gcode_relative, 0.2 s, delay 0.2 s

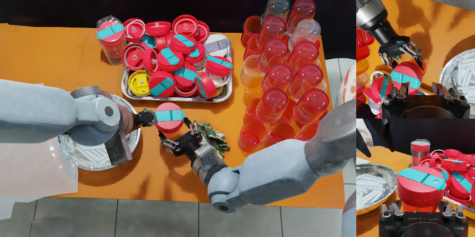R 503 24 85, 75 48 -45, 55 -83 3, 72. L 462 79 192, 33 -27 -91, -19 92 -34, 47. Camera 115 2 1086, 37 0 -93, -1 -100 0

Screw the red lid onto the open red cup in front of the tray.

T1 G91 G1 X0.1 Y-1.2 Z-8.9 A-0.1 B0.0 C0.1 S61.3
T2 G91 G1 X24.6 Y7.0 Z-10.9 A3.1 B-0.8 C-6.1 S18.7
